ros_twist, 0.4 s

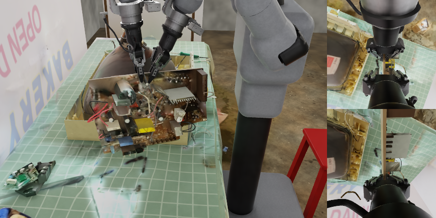R 385 113 349, 41 25 -88, -37 93 9, 7. L 413 121 363, -11 5 -99, -36 93 9, 34. Camera 254 1072 843, 7 -84 -53, -100 -8 0

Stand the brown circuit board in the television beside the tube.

right_twist: {linear: {x: 0.000, y: 0.000, z: 0.001}, angular: {x: 0.00, y: 0.00, z: 0.00}}
right_gripper: {position: 0.000}
left_twist: {linear: {x: 0.002, y: -0.002, z: 0.019}, angular: {x: 0.00, y: 0.01, z: 0.01}}
left_gripper: {position: 0.034}
